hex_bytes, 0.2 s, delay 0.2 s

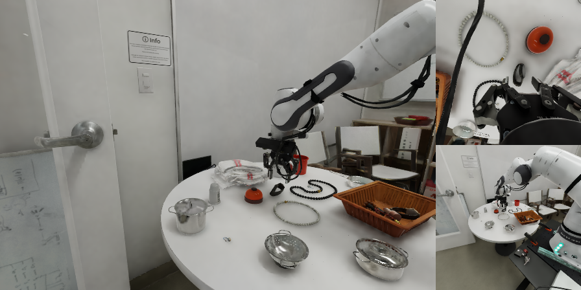R 240 339 796, 0 100 0, -79 0 62, 61. Camera 403, 0 25 97, 100 -1 0

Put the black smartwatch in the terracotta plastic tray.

800800800800800800450
